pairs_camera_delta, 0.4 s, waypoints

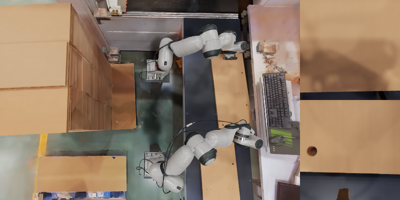R 743 284 1427, -3 -6 100, 100 -6 3, 2. L 747 -490 1602, -4 -15 99, -100 3 -3, 84. Camera 1513, 0 -15 -99

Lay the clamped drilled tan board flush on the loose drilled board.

R: position x=+14 y=+1 z=+37 rotation rx=-0.6 ry=+0.7 rz=+0.9 grip=+1 | L: position x=+50 y=-9 z=-8 rotation rx=-18.0 ry=+2.0 rz=-0.9 grip=-1
